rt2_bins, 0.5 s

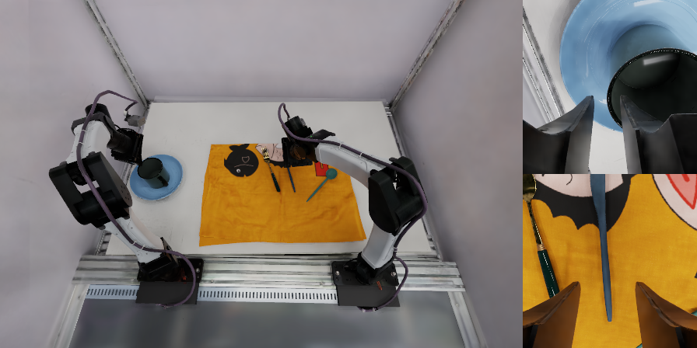R 367 -92 88, 50 9 -86, 15 -99 -2, 44. L 351 470 112, 35 -6 -93, -17 -99 -1, 24. Camera -111 15 850, 49 1 -87, 2 -100 0

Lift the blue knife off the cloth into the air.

0 112 130 98 116 177 136 127 117 101 154 120 83 126 164
